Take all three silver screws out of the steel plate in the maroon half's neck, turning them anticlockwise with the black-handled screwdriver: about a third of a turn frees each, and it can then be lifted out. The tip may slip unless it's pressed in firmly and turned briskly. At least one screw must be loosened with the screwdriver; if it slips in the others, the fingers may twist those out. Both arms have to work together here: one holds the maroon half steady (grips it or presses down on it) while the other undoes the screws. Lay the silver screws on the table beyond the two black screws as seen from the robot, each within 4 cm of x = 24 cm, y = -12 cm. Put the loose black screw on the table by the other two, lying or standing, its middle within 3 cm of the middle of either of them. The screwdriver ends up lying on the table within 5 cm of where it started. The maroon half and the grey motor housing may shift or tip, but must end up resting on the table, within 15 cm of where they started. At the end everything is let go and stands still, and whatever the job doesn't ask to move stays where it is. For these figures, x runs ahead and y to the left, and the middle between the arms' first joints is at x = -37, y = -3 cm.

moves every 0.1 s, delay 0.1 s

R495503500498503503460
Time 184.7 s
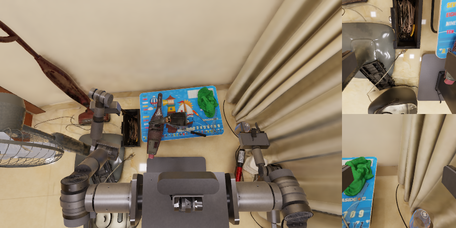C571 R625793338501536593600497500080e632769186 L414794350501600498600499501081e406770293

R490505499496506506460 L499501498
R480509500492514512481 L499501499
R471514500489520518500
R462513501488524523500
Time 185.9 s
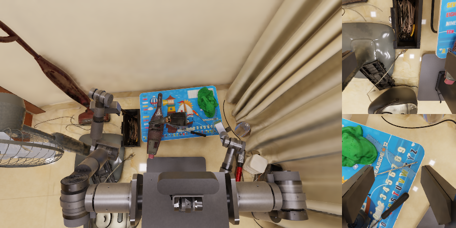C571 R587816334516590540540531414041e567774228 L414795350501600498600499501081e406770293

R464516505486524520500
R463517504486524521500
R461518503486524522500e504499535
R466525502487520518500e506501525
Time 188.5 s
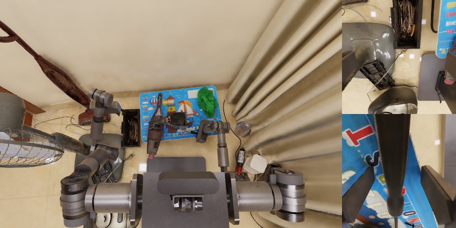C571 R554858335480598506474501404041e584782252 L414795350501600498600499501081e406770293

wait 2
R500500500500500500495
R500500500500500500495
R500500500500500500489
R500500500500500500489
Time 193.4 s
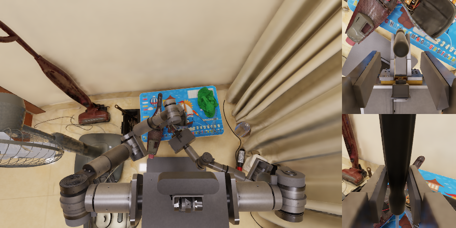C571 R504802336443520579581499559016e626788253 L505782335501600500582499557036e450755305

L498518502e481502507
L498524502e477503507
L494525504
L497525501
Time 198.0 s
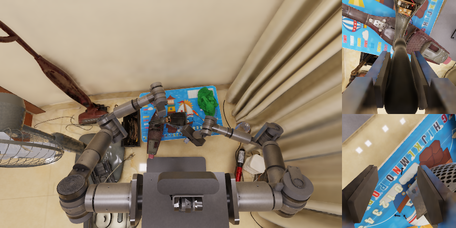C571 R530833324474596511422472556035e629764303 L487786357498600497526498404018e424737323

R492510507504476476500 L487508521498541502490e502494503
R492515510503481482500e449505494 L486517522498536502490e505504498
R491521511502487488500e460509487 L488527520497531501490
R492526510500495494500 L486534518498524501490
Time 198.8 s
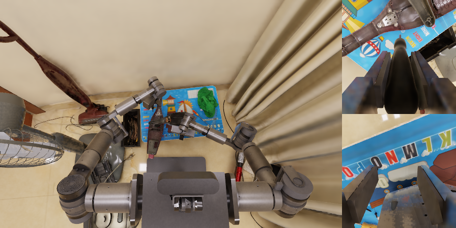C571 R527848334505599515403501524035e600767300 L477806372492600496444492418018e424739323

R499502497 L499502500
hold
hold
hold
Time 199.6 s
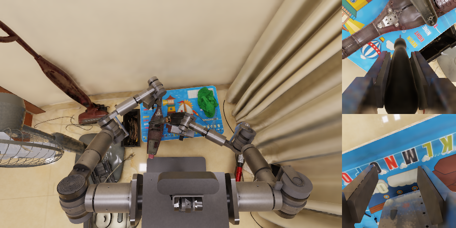C571 R527850334504599514403501524035e600769298 L476807373492600496443492418018e425739322

R529497505501489500500e530511491
R543496506501484500500e543514487
R548502504499485500500
R549506506499484500500
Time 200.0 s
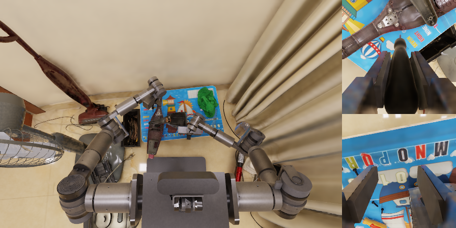C571 R539848335501599515400501504035e612772295 L476807373492600496443492418018e425739322

R537505506500489500500e531508485
R525504505501495499500e515511480
R509503498
R503501498
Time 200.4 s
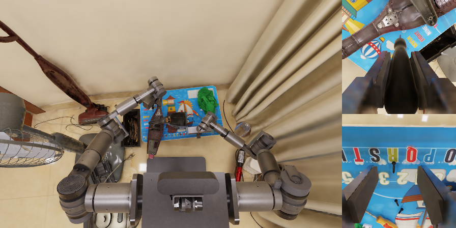C571 R552850338499599515401501489035e624775291 L476807373492600496443492418018e425739322

hold
hold
hold
R500505502499500500483
R500509505499499501483
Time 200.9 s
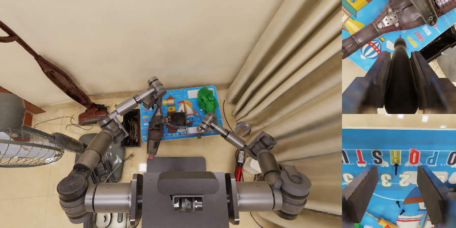C571 R552850337499599514401501488029e624775290 L476807373492600496443492418018e425739322

R501512506500499500495e493507489
R502514506e490509486
R499513501
R499509500
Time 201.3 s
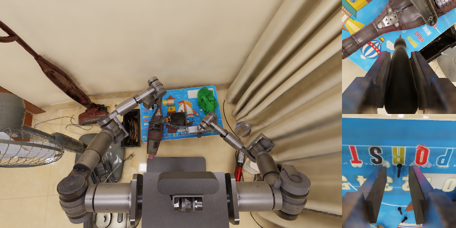C571 R553855340499599514401501487019e622777288 L476807373492600496443492418018e425739322

R500504500
Re498503495
Re498503495
R499501498
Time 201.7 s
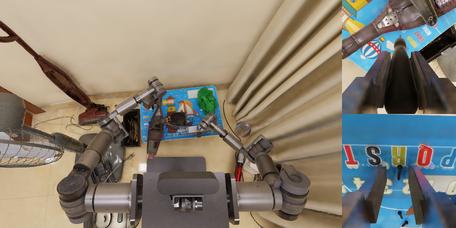C571 R553857340499599514401501487019e621778286 L476807373492600496443492418018e425739322

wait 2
R500501500
hold
R500502500
R500502500
R500502500e496504493
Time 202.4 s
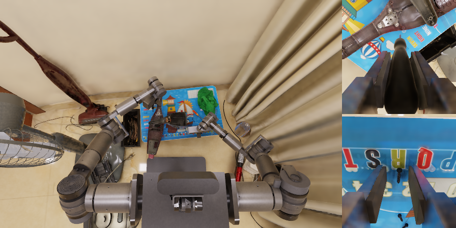C571 R553857340499599514401501488019e620778286 L476807373492600496443492418018e425739322

R500502500e496504493
R498502498
R499502499
R500502500
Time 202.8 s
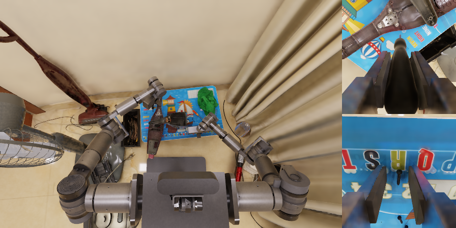C571 R553858340499599514401501487019e619779284 L476807373492600496443492418018e425739322

R500502500
R500502500
R500500500
hold
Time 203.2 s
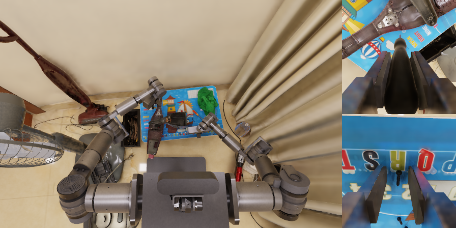C571 R553858340499599514401501487019e619779284 L476807373492600496443492418018e425739322

hold
R501499499
R501498499
hold
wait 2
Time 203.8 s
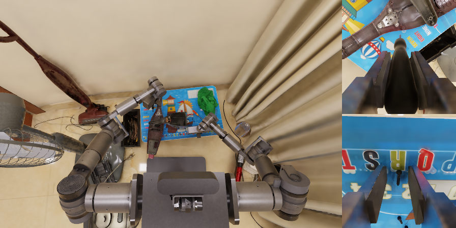C571 R553858340499599514401501487019e619779284 L476807373492600496443492418018e425739322

R500501500
R500502500
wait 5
R500501500
hold
hold
hold
hold
R500500500500500500482
R500500500500500500482
R500501499
R500499499
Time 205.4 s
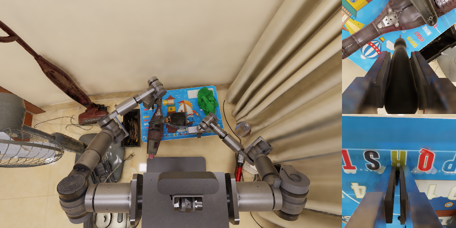C571 R553858340499599514401501487004e619779284 L476807373492600496443492418018e425739322

hold
hold
R500501500
R500503500
R500504500
R500500500
R500500500
hold
R500500500
R501499500
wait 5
R500496499
R501493499
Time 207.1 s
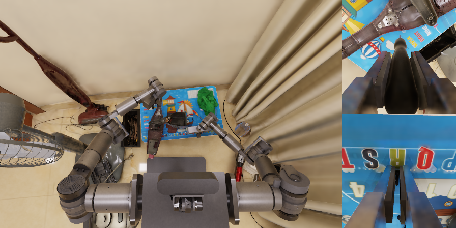C571 R553858340499599514401501487004e619779284 L476807373492600496443492418018e425739322

R501492500
R501492500
R500495500
hold
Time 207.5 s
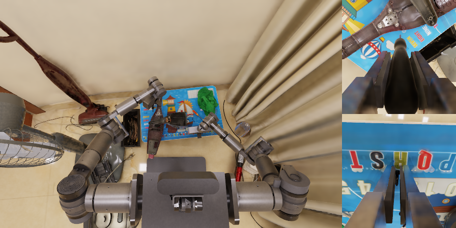C571 R553856339499599514401501487004e620779284 L476807373492600496443492418018e425739322

hold
hold
R502499500499504501498
R503498499497507502498
R507495498494515503498
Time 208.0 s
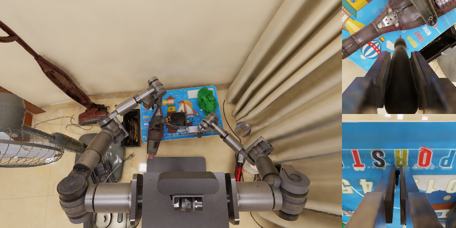C571 R554855339498599513400500491004e620779284 L476807373492600496443492418018e425739322

R510491499492523504498
R508492501490527505498
R506493503489530506498
R495496513489531506498
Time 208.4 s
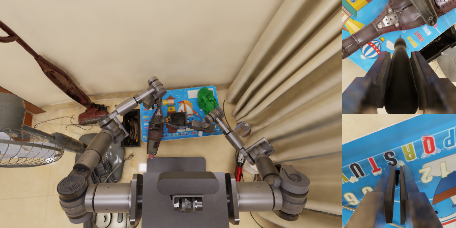C571 R557851340494600501404494528004e619778285 L476807373492600496443492418018e425739322

R485499521488530506498
R479500523488530507498
R478500526489530506498
R482501521491525505498
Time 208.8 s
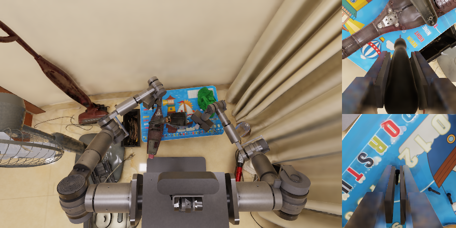C571 R552852347483598487429496570004e610775290 L476807373492600496443492418018e425739322

R484500516493520505498
R489505511495511503498
R493509507498503501498
R495509505
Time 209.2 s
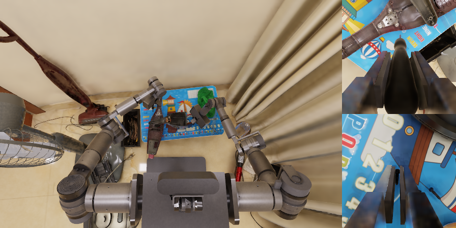C571 R547854353474595484448500586004e604771295 L476807373492600496443492418018e425739322

R496509503
R498505502
hold
hold
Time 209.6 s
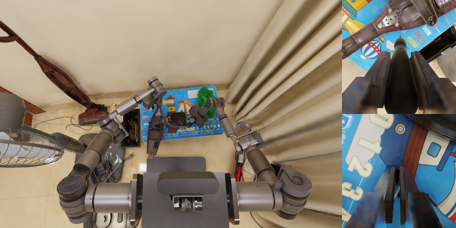C571 R545856354474595484449500586004e602769297 L476807373492600496443492418018e425739322

hold
R500500500500500500514
R500500500500500500508
hold
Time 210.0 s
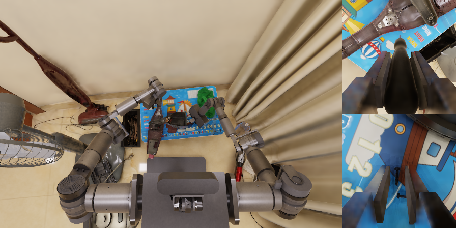C571 R545856354474595484449500586013e602769297 L476807373492600496443492418018e425739322

hold
hold
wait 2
R500496500
R500492500
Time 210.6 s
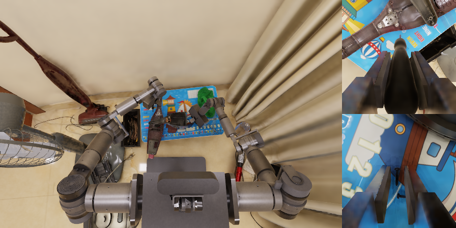C571 R545856354474595484449500586012e602769297 L476807373492600496443492418018e425739322

R500486500
R500481500
R501489501
R501498501
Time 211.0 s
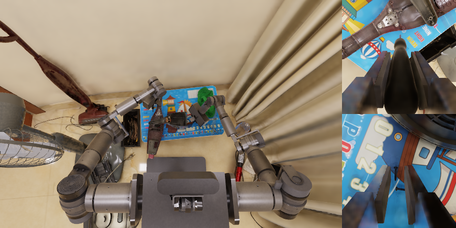C571 R545850355474595484448500586012e603769297 L476807373492600496443492418018e425739322

hold
hold
hold
R501493499500500500540
R501486497500500500540
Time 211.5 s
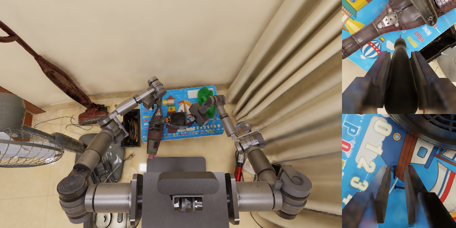C571 R545849355474595484448500586032e604770296 L476807373492600496443492418018e425739322

R499478484503497500526
R498471471505493500507
R497469460506490500500
R496468454507489500500
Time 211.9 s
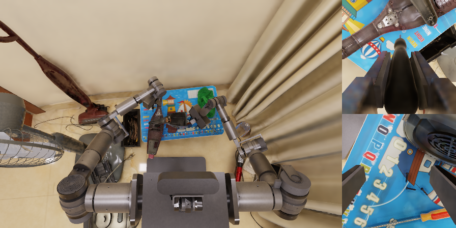C571 R544838346475596487443496582058e607774291 L476807373492600496443492418018e425739322

R492469452508488500500
R488469452508488500500
R472478458508486502500
R458487463510483504500
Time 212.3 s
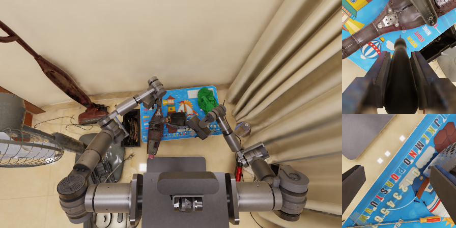C571 R540825327476597493429487569058e610780280 L476807373492600496443492418018e425739322

R450493466510483504500
R447495469509484504500
R446498470509484504500
R446500470509484503500
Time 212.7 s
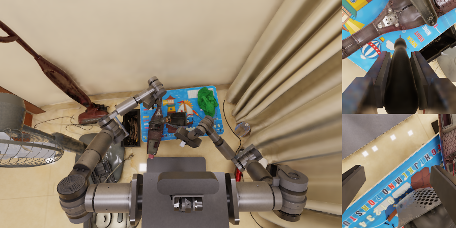C571 R519822313471596501416474547058e603782275 L476807373492600496443492418018e425739322

R447510470507486503500
R448519472505489504500
R451525472504490504500
R452527472504490503500e481499490
